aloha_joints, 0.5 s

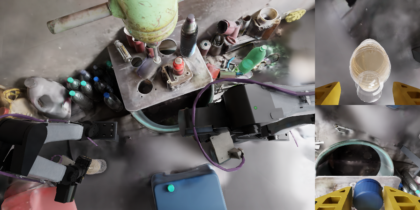R joints 98 86 94 -89 2 -109, -34 -89 250, 1 17 -99, -46 88 14, 29. L joints 171 100 23 -14 16 102, -164 430 -72, 7 26 -96, 93 -35 -3, 53. Camera -126 -9 812, 29 10 -95, 2 -100 -9
[2.986, 1.749, 0.400, -0.251, 0.272, 1.786, 0.57, 1.715, 1.499, 1.647, -1.556, 0.032, -1.906, 0.31]

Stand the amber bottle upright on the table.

[2.980, 1.748, 0.393, -0.246, 0.272, 1.782, 0.46, 1.715, 1.499, 1.647, -1.556, 0.032, -1.906, 0.20]
